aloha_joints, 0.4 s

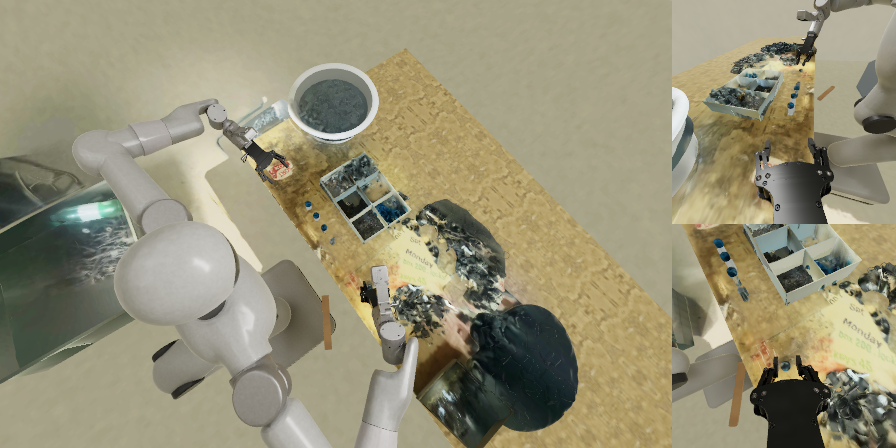R joints 101 84 -111 -123 62 36 31, 363 -170 48, 27 58 -77, 91 -42 1, 32. L joints -86 96 108 -94 -66 -16 -69, 325 317 70, 27 -87 -40, -95 -30 0, 70. Camera 212 -193 1046, 17 24 -96, 82 -57 0
[-1.493, 1.675, 1.892, -1.637, -1.144, -0.277, -1.203, 0.99, 1.766, 1.465, -1.932, -2.147, 1.087, 0.624, 0.543, 0.45]

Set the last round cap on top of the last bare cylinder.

[-1.493, 1.675, 1.892, -1.637, -1.144, -0.277, -1.203, 1.00, 1.746, 1.480, -1.949, -2.149, 1.079, 0.599, 0.531, 0.45]
